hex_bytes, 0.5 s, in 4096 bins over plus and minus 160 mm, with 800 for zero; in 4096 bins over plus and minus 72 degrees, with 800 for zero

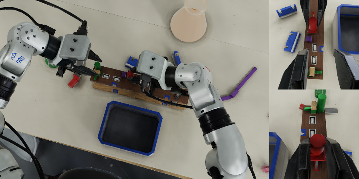R -7 795 245, -83 52 20, 24 1 97, 16. L -90 746 251, 74 64 -18, -22 -1 -97, 28. Camera 918, 0 97 25, 100 0 0

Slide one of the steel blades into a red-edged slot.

7D18007FC7FC81E809FFF800800800800800800A7D
